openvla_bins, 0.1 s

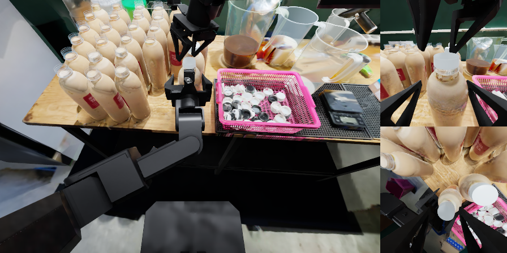R -9 -203 432, -30 51 81, 70 -46 54, 57. L -7 -155 489, -4 -87 49, 100 -3 3, 90. Base. Camera 508, 1 -50 -86

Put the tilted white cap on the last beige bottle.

141 122 120 140 127 128 148 129 138 124 127 129 129 235 128 128 128
